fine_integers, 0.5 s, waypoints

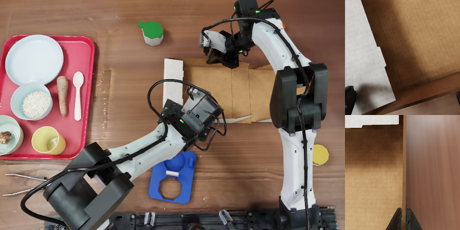R 479 -79 43, -1 57 -82, 100 -5 -5, 2. L 297 4 61, 50 -5 -87, -39 -90 -18, 94. Camera 45 44 905, 29 0 -96, -2 -100 -1
47941,-7926,4254,-19260,-17985,-5543,245,29677,412,6054,-28939,6716,-7858,9405

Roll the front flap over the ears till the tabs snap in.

47940,-7926,4255,-19259,-17987,-5544,0,29592,-319,5723,-29482,6518,-7829,9423
